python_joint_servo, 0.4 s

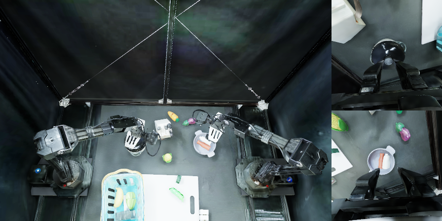R joints -42 -12 34 5 57 -19, 195 -228 125, 8 18 -98, 91 -41 0, 54. L joints 27 6 18 0 65 46, 171 155 92, 0 1 -100, -94 34 1, 26. Camera -217 43 1210, 45 -4 -89, 0 -100 4
right.servo_j([-0.733, -0.213, 0.597, 0.079, 0.992, -0.331])
right.gripper.move(0.054)
left.servo_j([0.474, 0.106, 0.319, 0.007, 1.130, 0.804])
left.gripper.move(0.026)

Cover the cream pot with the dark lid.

left.servo_j([0.473, 0.112, 0.336, 0.006, 1.105, 0.800])
left.gripper.move(0.010)
